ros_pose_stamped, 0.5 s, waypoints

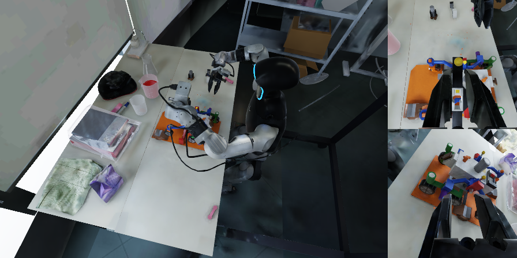R 224 -153 172, 11 89 -44, 85 14 50, 25. L 319 0 254, -10 -78 -62, -99 14 -1, 11. Camera 200 532 902, 9 -53 -85, -99 -16 0
right_pose: {position: {x: 0.2244, y: -0.1531, z: 0.1715}, orientation: {x: -0.445, y: -0.723, z: -0.481, w: 0.217}}
right_gripper: {position: 0.0251}
left_pose: {position: {x: 0.3194, y: 0.0003, z: 0.2540}, orientation: {x: 0.589, y: -0.680, z: 0.291, w: 0.326}}
left_gripper: {position: 0.0111}

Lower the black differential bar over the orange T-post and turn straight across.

right_pose: {position: {x: 0.2248, y: -0.1532, z: 0.1724}, orientation: {x: -0.446, y: -0.723, z: -0.482, w: 0.216}}
right_gripper: {position: 0.0258}
left_pose: {position: {x: 0.2363, y: -0.0262, z: 0.1764}, orientation: {x: 0.336, y: -0.893, z: 0.110, w: 0.279}}
left_gripper: {position: 0.0000}
